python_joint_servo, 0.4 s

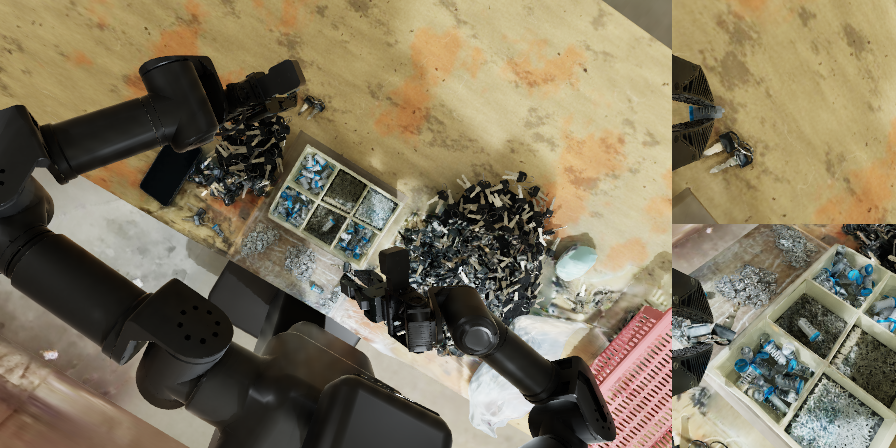R joints -34 -45 75 -134 -122 47 -63, 95 8 69, -17 41 -90, 60 -68 -42, 21. L joints -30 84 -55 -119 71 42 3, 366 326 35, 34 -24 -91, -58 -82 0, 12. Camera 350 209 1069, -17 -11 -98, 52 -85 0
right.servo_j([-0.588, -0.783, 1.315, -2.334, -2.123, 0.818, -1.092])
right.gripper.move(0.021)
left.servo_j([-0.516, 1.461, -0.964, -2.068, 1.246, 0.738, 0.053])
left.gripper.move(0.012)

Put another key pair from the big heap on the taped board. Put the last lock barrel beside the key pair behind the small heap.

right.servo_j([-0.418, -0.805, 1.314, -2.366, -2.065, 0.581, -1.128])
right.gripper.move(0.000)
left.servo_j([-0.498, 1.428, -0.984, -2.031, 1.210, 0.711, 0.042])
left.gripper.move(0.000)
